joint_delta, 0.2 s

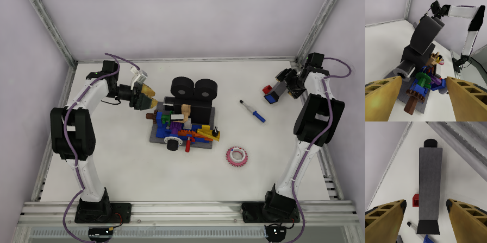R joints -21 129 106 -38 -18 29, 530 -444 73, 52 14 -84, -57 -68 -47, 70. L joints -4 112 88 -51 68 43, 392 123 185, 3 -93 -37, -85 -22 48, 80. Camera -159 -4 966, 49 2 -87, 0 -100 -2

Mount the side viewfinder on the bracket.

R507532509501506506460 L500500500500500500501
